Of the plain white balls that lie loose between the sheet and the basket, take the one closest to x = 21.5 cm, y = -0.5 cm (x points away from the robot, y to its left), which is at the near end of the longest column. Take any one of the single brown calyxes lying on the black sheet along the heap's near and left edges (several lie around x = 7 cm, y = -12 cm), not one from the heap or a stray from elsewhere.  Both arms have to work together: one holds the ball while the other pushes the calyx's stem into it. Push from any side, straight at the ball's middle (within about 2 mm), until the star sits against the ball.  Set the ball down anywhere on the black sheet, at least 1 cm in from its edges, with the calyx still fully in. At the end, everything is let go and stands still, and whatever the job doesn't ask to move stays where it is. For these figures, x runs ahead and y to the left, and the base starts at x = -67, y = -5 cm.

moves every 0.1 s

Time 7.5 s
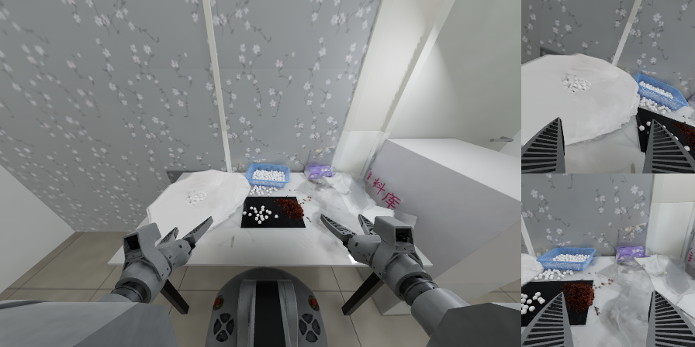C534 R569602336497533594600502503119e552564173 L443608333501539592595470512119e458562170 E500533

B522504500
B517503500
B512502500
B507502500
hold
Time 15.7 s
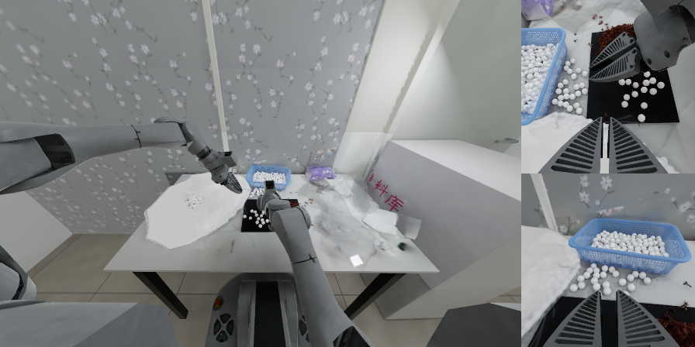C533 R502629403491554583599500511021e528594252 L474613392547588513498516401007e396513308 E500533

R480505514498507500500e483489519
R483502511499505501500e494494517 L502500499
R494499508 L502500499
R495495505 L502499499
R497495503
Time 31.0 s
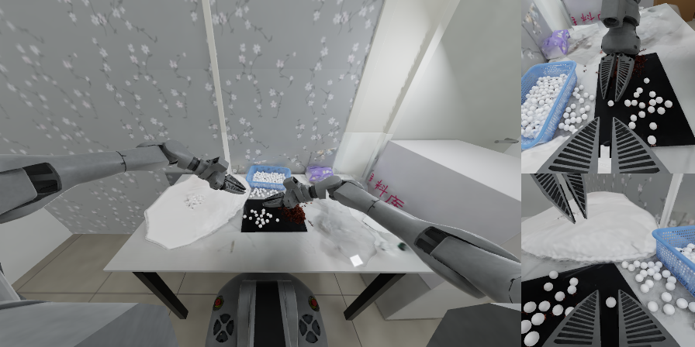C533 R504633395420553528533499594024e595582289 L478613393571568518500526403014e391523302 E500533

R519468494
R518467494
R517470494
R510483497
R504495499
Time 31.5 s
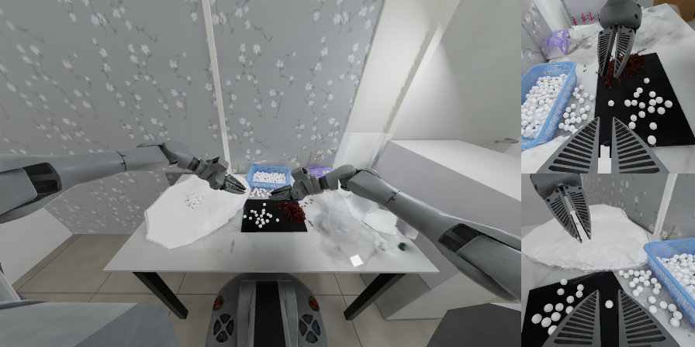C533 R511621393420553529533499594024e603578288 L478613393571568518500526403014e391523302 E500533

hold
hold
hold
hold
hold
hold
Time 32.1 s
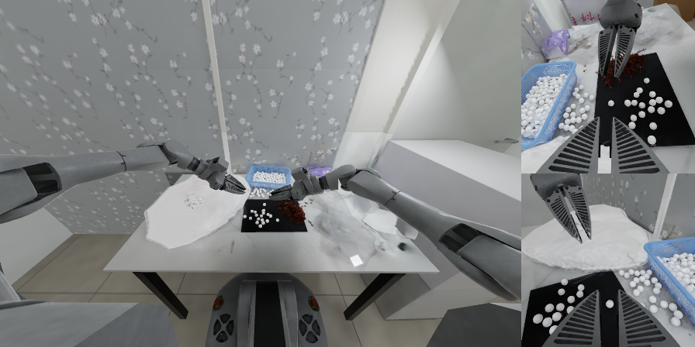C533 R511620393420553528534500594024e603578288 L478613393571568518500526403014e391523302 E500533

hold
hold
hold
hold
hold
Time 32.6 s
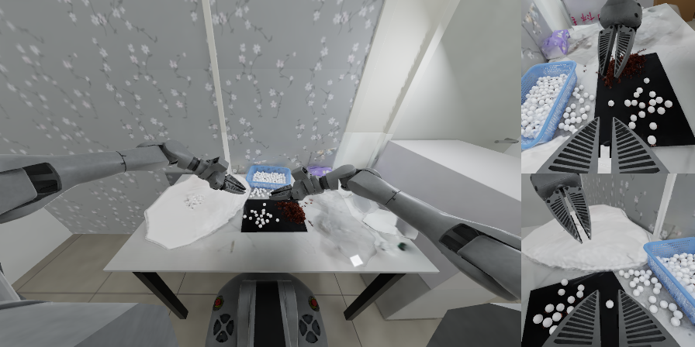C533 R511620393420553528534500594024e603577288 L478613393571568518500526403014e391523302 E500533

hold
hold
hold
hold
hold
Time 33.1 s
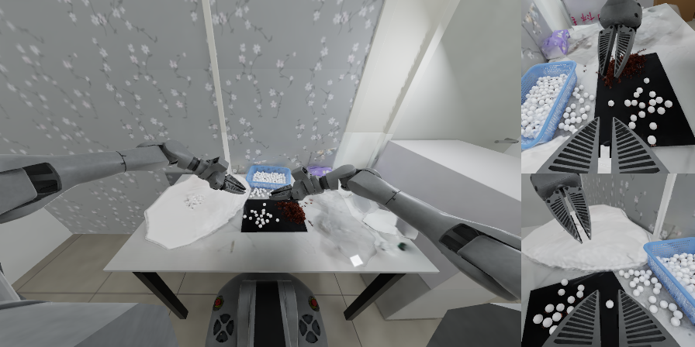C533 R511620393420553528534500594024e603577288 L478613393571568518500526403014e391523302 E500533

done
